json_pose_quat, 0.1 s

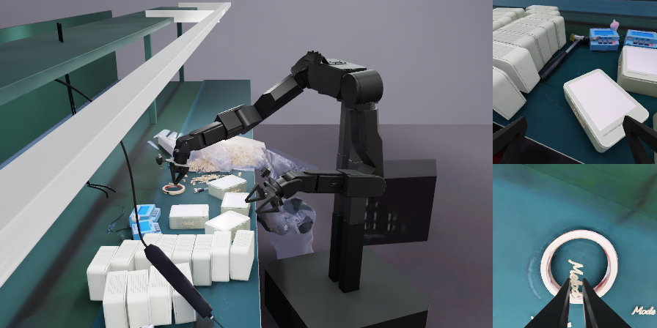R 609 -255 44, 25 -1 -97, 1 -100 1, 13. L 435 241 120, 92 3 -40, 2 -100 -3, 99. Camera 984 1690 840, -32 -88 -34, -94 34 0
{"right": {"position": [0.609, -0.255, 0.044], "rotation": [0.005, 0.992, 0.006, 0.128], "gripper": 0.013}, "left": {"position": [0.435, 0.241, 0.120], "rotation": [0.017, -0.836, 0.001, -0.549], "gripper": 0.099}}

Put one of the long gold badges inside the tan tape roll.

{"right": {"position": [0.612, -0.249, 0.048], "rotation": [-0.003, 0.992, 0.007, 0.130], "gripper": 0.000}, "left": {"position": [0.435, 0.240, 0.118]}}
